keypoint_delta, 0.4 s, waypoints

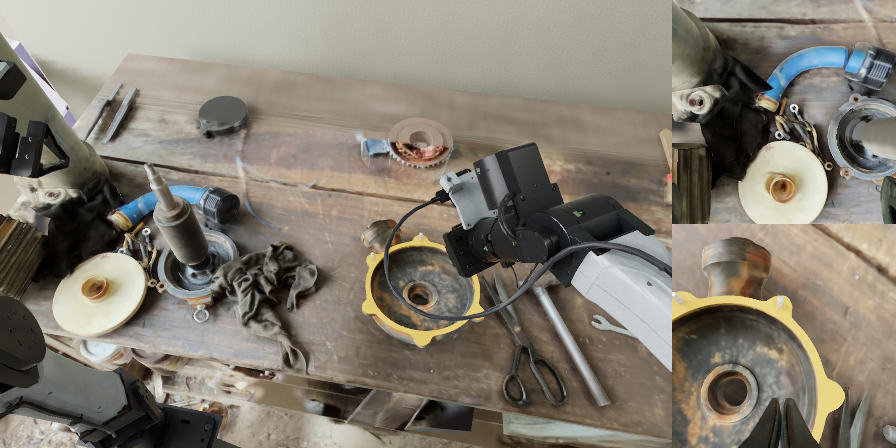R 188 535 312, -15 87 46, 90 -7 44, 4. L -417 399 369, 4 87 49, 99 3 -14, 98. Camera 709, 0 84 55, 100 0 0

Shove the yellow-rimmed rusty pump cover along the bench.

R463529515507501500498501497
